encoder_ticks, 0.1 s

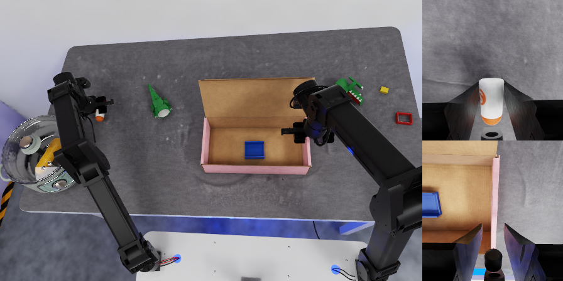R joints 23 110 92 -70 2 23, 343 -165 113, 6 -1 -100, -1 -100 1, 30. L joints 29 152 142 -62 9 22, 516 562 31, 34 2 -94, 10 -100 2, 32. Camera -13 2 944, 40 14 -91, 4 -99 -13
2311,3296,3098,1254,2066,2310,30,2374,3775,3664,1339,2151,2297,32

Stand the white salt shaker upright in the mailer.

2311,3296,3098,1254,2066,2310,30,2319,3630,3428,1453,2108,2181,0
